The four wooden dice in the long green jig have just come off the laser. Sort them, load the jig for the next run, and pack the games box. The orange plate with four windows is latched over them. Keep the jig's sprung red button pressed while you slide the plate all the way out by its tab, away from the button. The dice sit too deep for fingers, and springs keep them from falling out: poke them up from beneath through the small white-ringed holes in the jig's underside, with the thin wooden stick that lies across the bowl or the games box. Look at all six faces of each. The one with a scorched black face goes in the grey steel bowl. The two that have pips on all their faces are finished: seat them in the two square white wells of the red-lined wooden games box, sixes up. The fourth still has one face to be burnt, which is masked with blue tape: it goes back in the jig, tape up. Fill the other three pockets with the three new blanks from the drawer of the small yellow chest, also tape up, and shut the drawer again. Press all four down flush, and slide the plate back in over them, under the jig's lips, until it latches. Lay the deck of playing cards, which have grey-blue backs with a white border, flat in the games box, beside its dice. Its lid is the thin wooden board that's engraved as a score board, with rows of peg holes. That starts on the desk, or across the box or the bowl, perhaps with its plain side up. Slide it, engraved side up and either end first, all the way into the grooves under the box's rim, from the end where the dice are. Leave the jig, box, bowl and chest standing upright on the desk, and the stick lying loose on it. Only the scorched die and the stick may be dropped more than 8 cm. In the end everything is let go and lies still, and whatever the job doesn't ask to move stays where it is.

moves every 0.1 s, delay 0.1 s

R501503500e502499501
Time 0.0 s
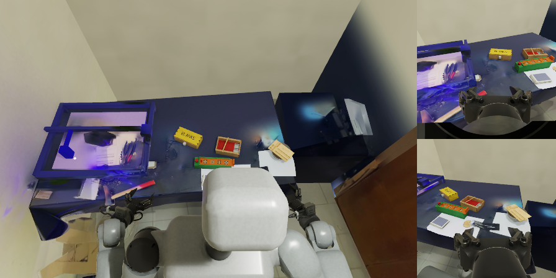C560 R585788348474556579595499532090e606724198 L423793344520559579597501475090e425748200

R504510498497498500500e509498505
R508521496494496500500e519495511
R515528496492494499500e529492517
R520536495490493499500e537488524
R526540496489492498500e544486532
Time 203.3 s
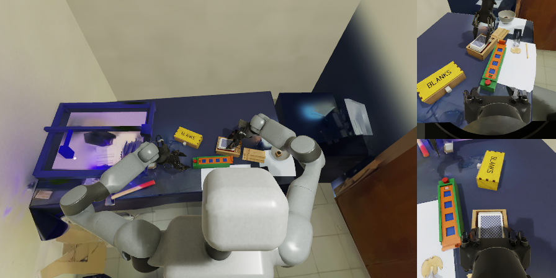C560 R526827427451587510519500598065e596711349 L472813391559577524537501407074e379730305

R498516499
R499511498499501500514
R499506498
hold
R501501499500500500496
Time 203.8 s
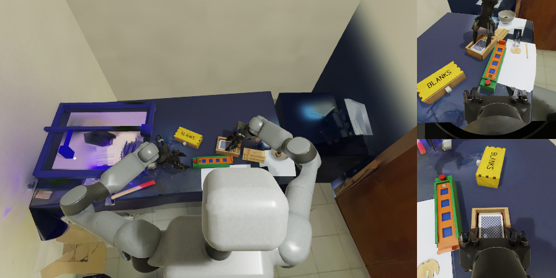C560 R525832427451587509519500598071e594714350 L472813391559577524537501407074e379730305

R501502499
R501502499
R501502499
R501502499
R501502499
R500500500
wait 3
R500493500
R500486500
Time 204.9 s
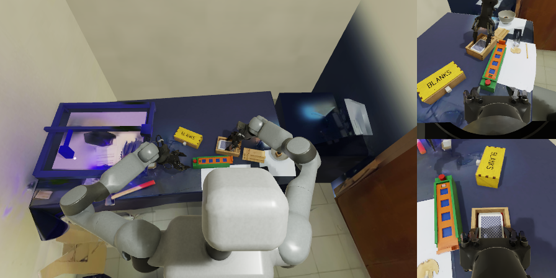C560 R525831427451587509519500598069e594713350 L472813391559577524537501407074e379730305

R500478501
R501475501
R516477496499500499521
R531482491498500497521
R552495486497500494516
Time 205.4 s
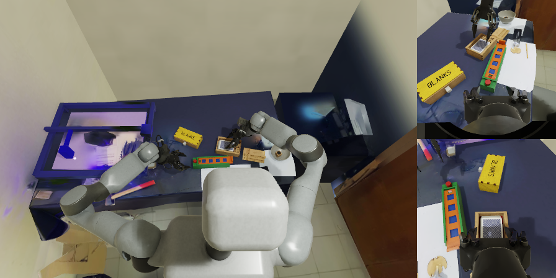C560 R528822426452587508518501598079e598707349 L472813391559577524537501407074e379730305

R561505482496500492500
R565511480495500492500
R564511479494500492500
R565510480495501492500
R565510481495501492500
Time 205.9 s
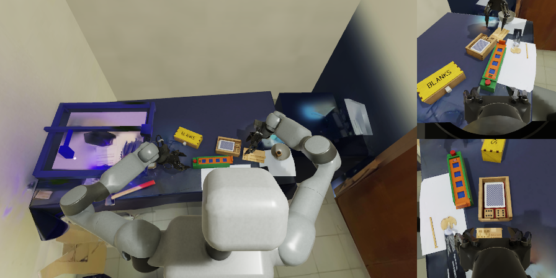C560 R556825418464593500518506598089e606703344 L472813391559577524537501407074e379730305

R556513483496500493500
R547517486497500494500
R526521491498500497500
R512524495
R502516497
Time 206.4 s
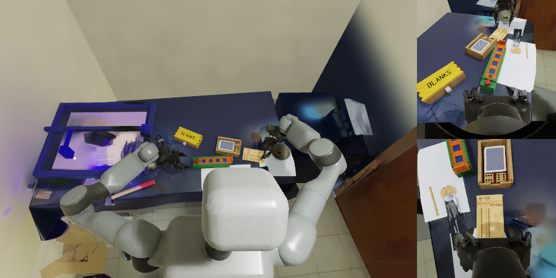C560 R578832413472596496518509598089e610704342 L472813391559577524537501407074e379730305

R500507497
hold
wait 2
R499506501
R497512503
R497512502
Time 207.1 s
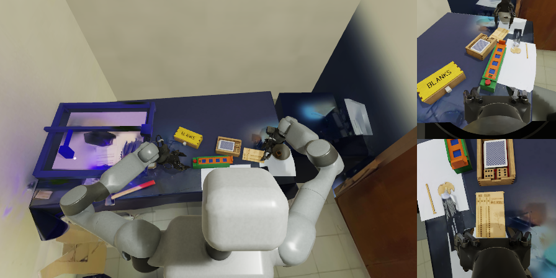C560 R578836413473596496519509598089e609707342 L472813391559577524537501407074e379730305

R498508500
R499505500
R499504500
R499504500
R499504500
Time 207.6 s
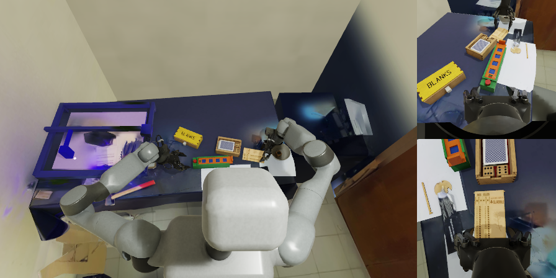C560 R577839413473596496518510598089e607709343 L472813391559577524537501407074e379730305

R499503497
R498503494
R498502491
R498502490
R500503493500501499500
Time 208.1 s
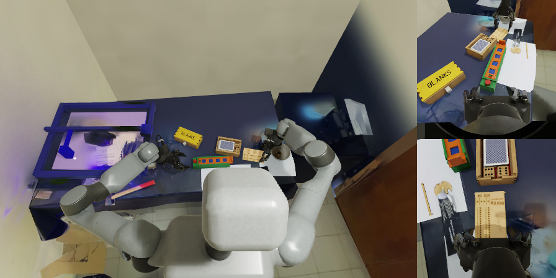C560 R576839412472596497519509598090e608709343 L472813391559577524537501407074e379730305

R501504495502501499500
R502505496503500499500
R502505495504500499500
R502505495504500498500
R502506494503500498500
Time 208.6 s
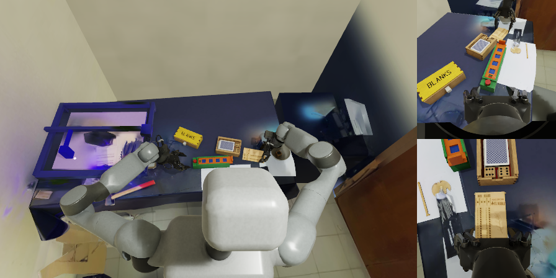C560 R576840412473596503520502598090e611707341 L472813391559577524537501407074e379730305

R502505494501499499481
R502504494499500500481
R503505496499500499485
R504503496499500499488
R504502496499500499488
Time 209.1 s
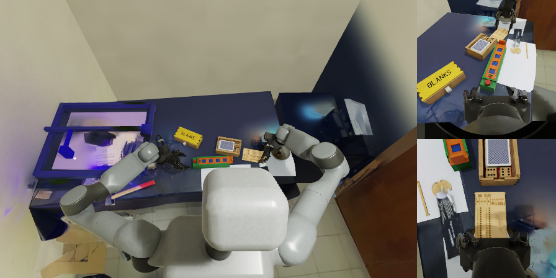C560 R576840412473596505519500598083e613706339 L472813391559577524537501407074e379730305

R504503496499500499488
R504496497
R503489498
R502483500
R502481502
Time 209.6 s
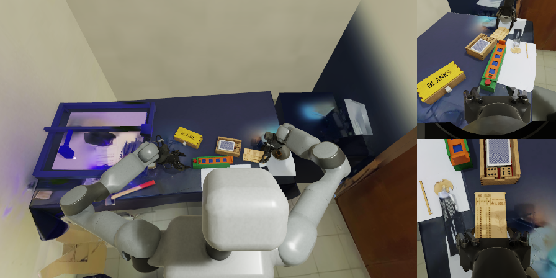C560 R576838411474597504519501598083e613705339 L472813391559577524537501407074e379730305

R502489501
R502496501
hold
hold
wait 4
R501489500 L512503512500500501460
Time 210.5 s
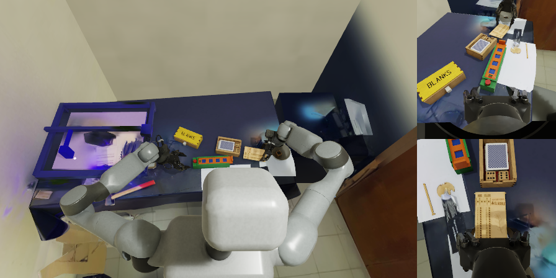C560 R577834412474597504519501598083e614702338 L472813391559577524537501407074e381731307

R500479500 L523506523501500502460
R502472512501500498490 L538508536502500502460
R504473521500499497490 L540511543501499503460
R501491520 L544512548501498504467
R499509515501499498490 L543512550502498504481
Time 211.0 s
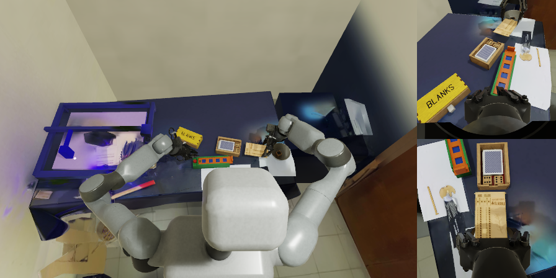C560 R578825415477597504519501598083e614698339 L487816407556579525537503407011e393736321

R498513503 L543512550502498504500
R497506500 L542513549501498504500
R498501501 L532518539501498503500
L521523529501498503500
L505528515
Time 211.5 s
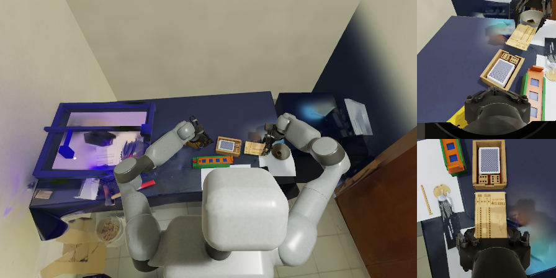C560 R578828417478598504518500598083e611699341 L508822429552581528538508408000e418740339

L501526505
L496518500
L498509499
hold
hold
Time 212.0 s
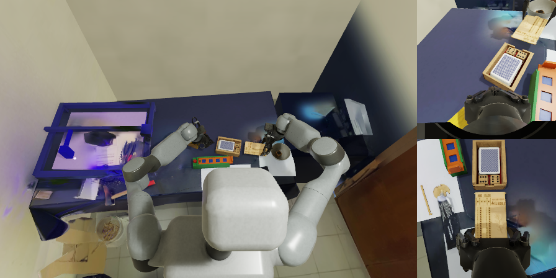C560 R578828418478598504518500598083e610700341 L508830432550582529539508408000e425743341

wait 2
R494501501 L504502499
R488501502 L507504499
R484502503 L509505498
R484502502 L507505498499499500500
R490503501 L503504499
R495504500 L501502499
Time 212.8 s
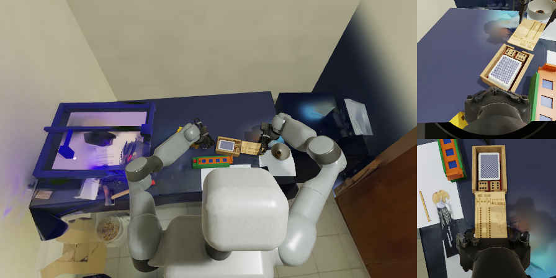C560 R572828419478598504518500598083e608700343 L512832431550582529539508408000e427744341

R498505500
R499505500
R496503501 Le498493503
R493501501 Le498492503
R490500502 L498499501
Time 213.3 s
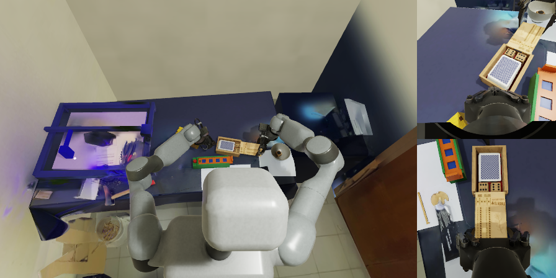C560 R570830419478598504518500598083e607701344 L512833431550582529540507409000e427743342

R490500502
R487500502
R485500503
R482500504
R481500504
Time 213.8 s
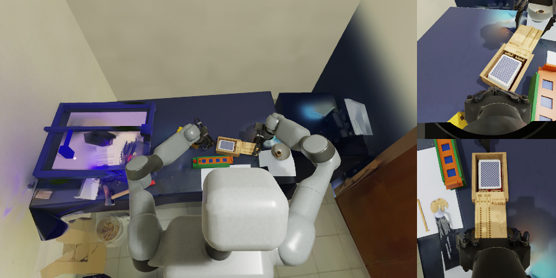C560 R564830420478598504518500598083e604702345 L512832431550582529540508409000e427742342

R480500505
R479500505 Le499493503
R478499505 Le499492504
R477499504
R477499504
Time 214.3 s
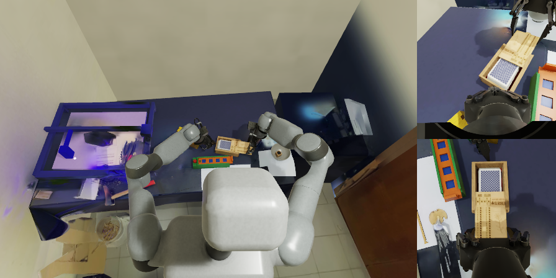C560 R556830422479598504519500598083e599703348 L511832431550582529540508409000e427740343

R479499505 L502500500
R486499504 L502500500
R493499502 L502500499
L502500499
hold
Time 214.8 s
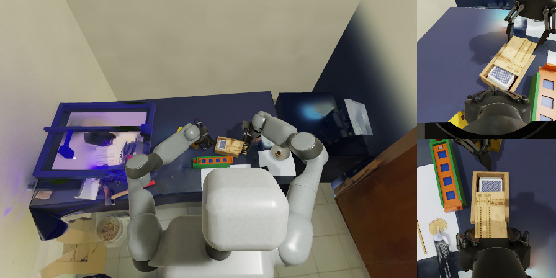C560 R549830423478598504518500598083e596704350 L511832431550582529540508409000e427740343

hold
hold
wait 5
R500499500501500500514
R500499500501500500507
R501500499500500500505
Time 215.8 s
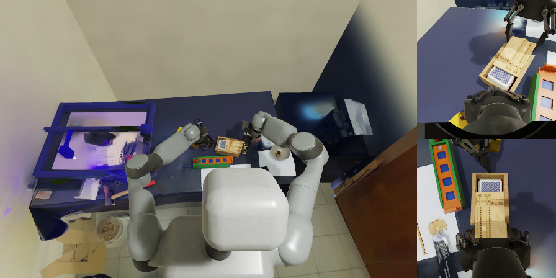C560 R549830423478598505518499598085e596703350 L512832431550582529540508409000e427740343

R502501499
R502502499
R502502498
R501502498
R501497498
R501491498
R506491497500501502460
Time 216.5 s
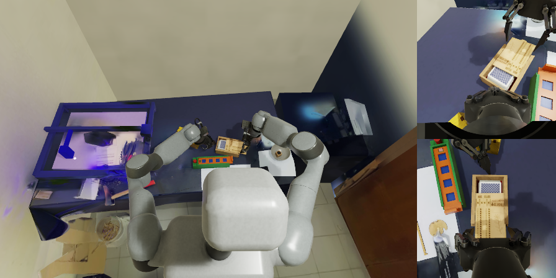C560 R548829423478597505518499598088e597703349 L512832431550582529540508409000e427740343

R511494496501501504460
R517499495501501505460
R517500495501502505460
R518502494501502505460
R517503493501502506464
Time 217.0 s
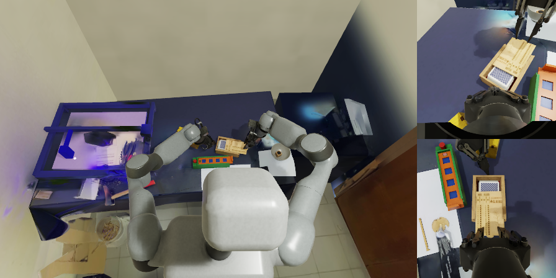C560 R553825422470595507519499598028e603701346 L512832431550582529540508409000e427740343

R518503493500502506480
R518503493500502506495
R517504494501502505500
R517506493501502505500
R511512494500501503500
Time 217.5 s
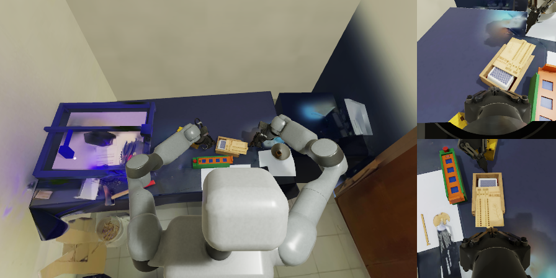C560 R559825421460591510522499598000e611703341 L512832431550582529540508409000e427740343

R507516495
R498515497
R491513500
R485508502
R482505502
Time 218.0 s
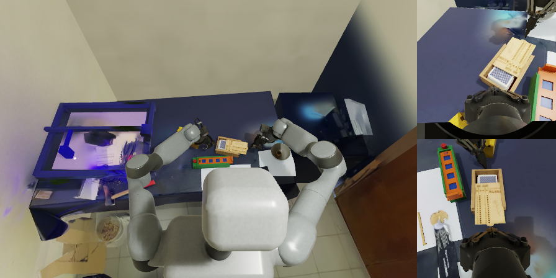C560 R559830421459591510523499597000e611706341 L512832431550582529540508409000e427740343

R481502503
R482503502
R484503502
R486503501
R489502501
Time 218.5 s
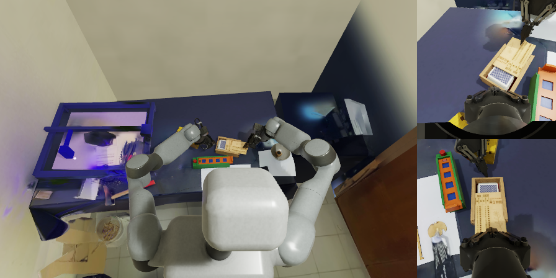C560 R550830423459591510523500597000e607707344 L512832431550582529540508409000e427740343

R490503501
R491503501
R491503500
R495503499
R499503498
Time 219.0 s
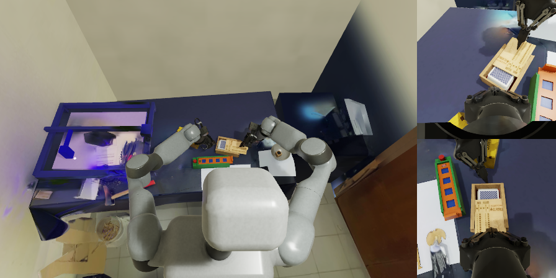C560 R545830424459591510522499597000e604708345 L512832431550582529540508409000e427740343

R502503498
R502503498
R502503498
R502503498
R502503498
R501502499
hold
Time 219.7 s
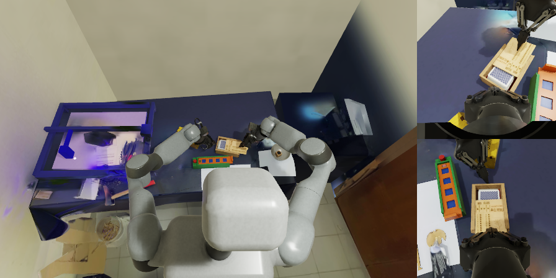C560 R545830424459591510522500597000e604708345 L512832431550582529540508409000e427740343

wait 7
R508495499
R515488498
R527489495
R533492495
R534500493
R530504494
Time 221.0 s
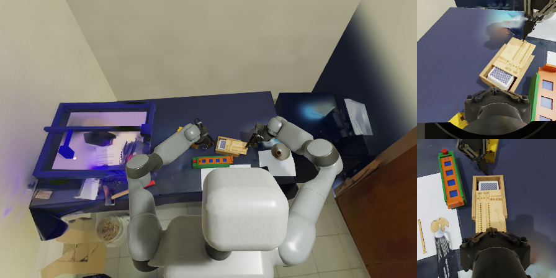C560 R556829421459591509522500598000e609706342 L512832431550582529540508409000e427740343

R517507498
R508511499
R496507501
R489502503
R484498505
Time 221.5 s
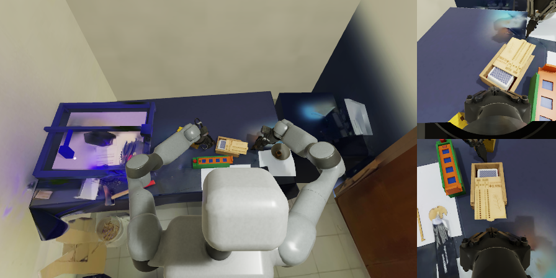C560 R562833420460591509523500597000e611708341 L512832431550582529540508409000e427740343

R482497506
R479496507
R477495507
R477495507
R478496506
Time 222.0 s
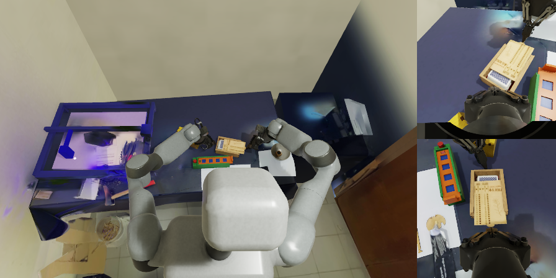C560 R555833422460591509523500597000e607709343 L512832431550582529540508409000e427740343

R481496505
R485496504
R487496504
R487496504
R489496503
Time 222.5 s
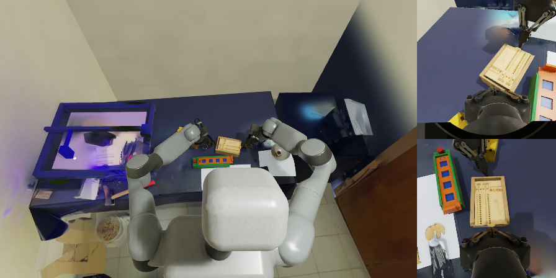C560 R548833423460591509523500597000e604709345 L512832431550582529540508409000e427740343

R493496503
R496496503
R496496502
R496496502
R496496502
R496496502
R496496502
R496496502
R496497502
R497497502
R498498501
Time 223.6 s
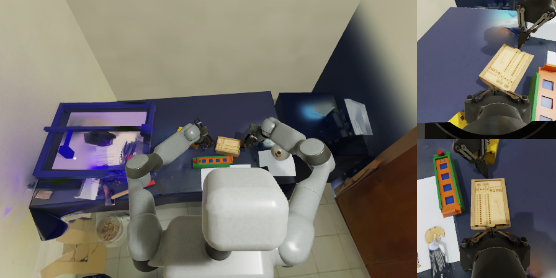C560 R547833423460591509523500597000e604709345 L512832431550582529540508409000e427740343

R498498501
R498498501
R498498501
R498498501
R498498501
R498498501
R498499501
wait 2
R503499499 L497500501
R507499498 L494500502
R511498497 L492494502
R515499497 L490489503
R516490497 L491474502
R514480497 L493463499501499500500
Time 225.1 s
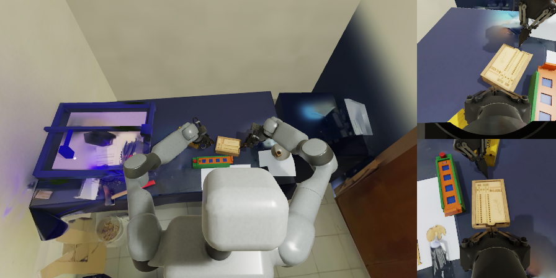C560 R548830423458590510522500598000e607707343 L509830431550582528540507409000e423739342

R515470486501506502500 L478463485501494498500
R518467474503512504500 L461473470501490497500
R523469456504519506500 L450483459500490496500
R522471447505523507500 L456482456500491496500e440491458
R520474443504523508540 L456480458500490496540e445485456
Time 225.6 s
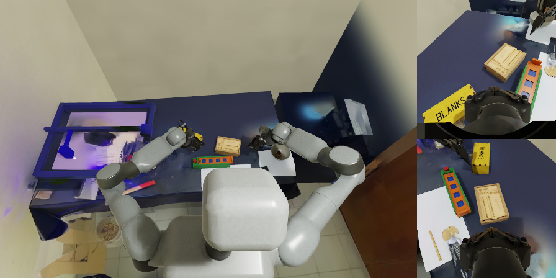C560 R555816413456587523541496591000e624699328 L492816420548580536553506416000e401735329

R518476446504521508540 L454481458501490497540
R516481456503517507540 L455483458500490497540
R513486463502514506540 L457483459500490497540
R510493480501508503540 L463485467501491497540
R505499490500503501539 L469488472500493498539e476476464
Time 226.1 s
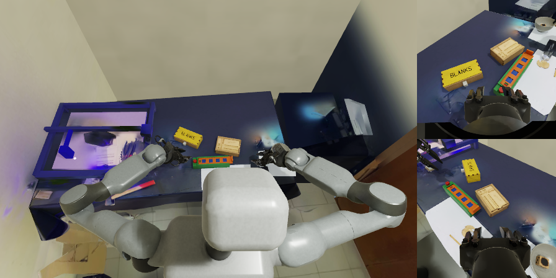C560 R561805393456580541566498575057e643700297 L469807400544577546569504427059e379728305

R504502498500501499523 L485493484500497499523e488483483
R503503498499501499510 L494497496500499500510
R503504498
R503503498 L498500501
R503503498 L498500501
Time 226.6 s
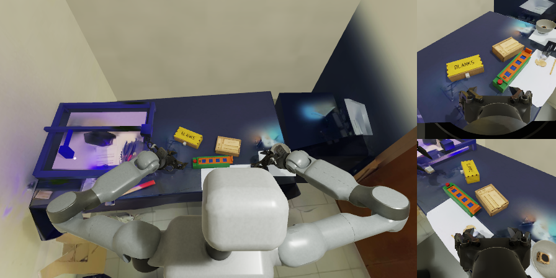C560 R562805392456579542567498574089e644701295 L464805394544576548572502431089e374723297

R504503498 L498500501
R503503498 L498500501
R503504498 L498500501
R503504498 L497500501
R504504498 L498500501
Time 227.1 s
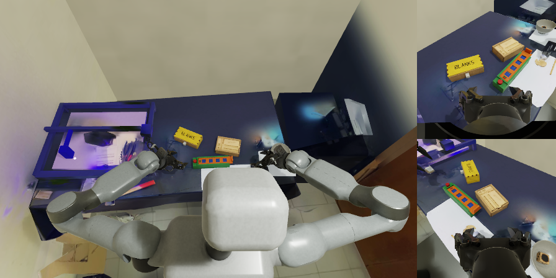C560 R562804393456579542567498574089e644701295 L464805394544576548572502431089e374723297

R503504497 L498500501
R503504498
R503504498
R503504498
R504504497
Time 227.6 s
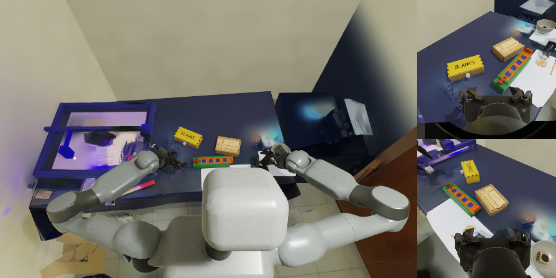C560 R562804393456579542567498574089e644701295 L464805394544576548572502431089e374723297

R504504497
R503503498
R503503498
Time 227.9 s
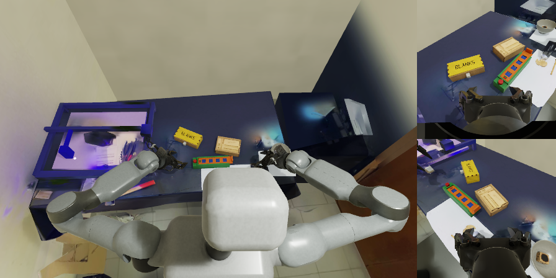C560 R562804393456579542567498574089e644701295 L464805394543576548572502431089e374723297

R503503498
R502503498
R502503498
R503503498
R503503498
done
